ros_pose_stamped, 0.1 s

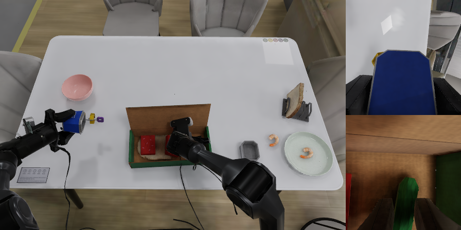R 350 -90 32, 35 -29 -89, 5 -94 32, 18. L 380 328 174, 73 -49 -48, 47 -15 87, 53. Camera -3 -5 896, 49 -1 -87, -1 -100 1
right_pose: {position: {x: 0.3504, y: -0.0904, z: 0.0324}, orientation: {x: 0.971, y: 0.053, z: 0.169, w: 0.158}}
right_gripper: {position: 0.0180}
left_pose: {position: {x: 0.3798, y: 0.3279, z: 0.1739}, orientation: {x: 0.729, y: 0.456, z: 0.211, w: 0.465}}
left_gripper: {position: 0.0534}

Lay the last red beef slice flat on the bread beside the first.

right_pose: {position: {x: 0.3496, y: -0.1067, z: 0.0331}, orientation: {x: 0.965, y: 0.053, z: 0.157, w: 0.202}}
right_gripper: {position: 0.0113}
left_gripper: {position: 0.0465}
